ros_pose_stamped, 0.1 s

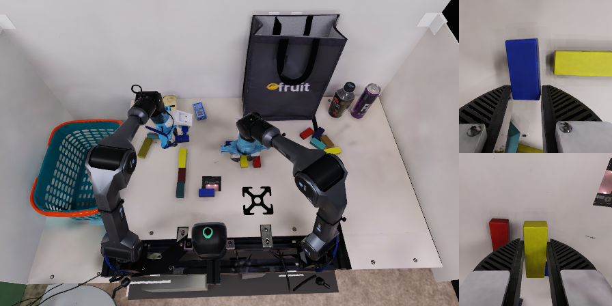R 314 -82 55, 10 2 -99, -9 100 2, 26. L 410 177 44, 6 -15 -99, -100 0 -7, 28. Camera -158 -3 931, 49 -3 -87, -3 -100 2
right_pose: {position: {x: 0.3136, y: -0.0819, z: 0.0550}, orientation: {x: -0.043, y: 0.998, z: 0.010, w: 0.052}}
right_gripper: {position: 0.0257}
left_pose: {position: {x: 0.4105, y: 0.1770, z: 0.0437}, orientation: {x: 0.704, y: -0.705, z: 0.075, w: 0.029}}
left_gripper: {position: 0.0276}

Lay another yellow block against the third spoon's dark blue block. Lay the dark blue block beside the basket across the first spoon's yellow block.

right_pose: {position: {x: 0.3265, y: -0.0602, z: 0.0423}, orientation: {x: 0.003, y: 0.998, z: 0.003, w: 0.057}}
right_gripper: {position: 0.0000}
left_pose: {position: {x: 0.4105, y: 0.1769, z: 0.0445}, orientation: {x: 0.705, y: -0.705, z: 0.072, w: 0.025}}
left_gripper: {position: 0.0000}
